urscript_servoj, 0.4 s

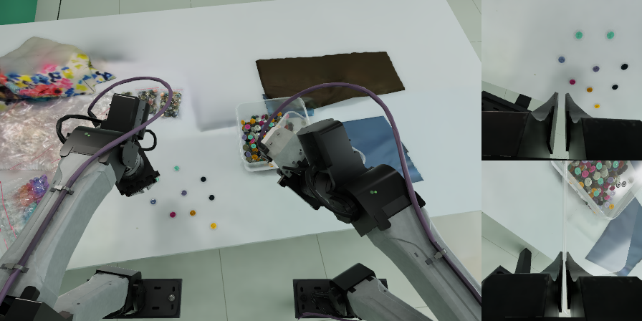R joints 29 58 55 -55 0 -25, 207 -131 457, 46 25 -85, 76 -61 23, 2. L joints -10 72 56 -61 -11 -39, 220 205 409, 26 16 -95, 51 -86 0, 9. Camera -22 6 1080, 41 -1 -91, 0 -100 2
servoj([0.5077, 1.0058, 0.9564, -0.9651, 0.0032, -0.4442]) # right
rq_move(249) # right
servoj([-0.1709, 1.2551, 0.9831, -1.0610, -0.1970, -0.6777]) # left
rq_move(228) # left

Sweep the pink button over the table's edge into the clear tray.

servoj([0.8591, 0.9997, 0.9068, -0.9728, 0.0803, -0.2910]) # right
rq_move(255) # right
rq_move(225) # left
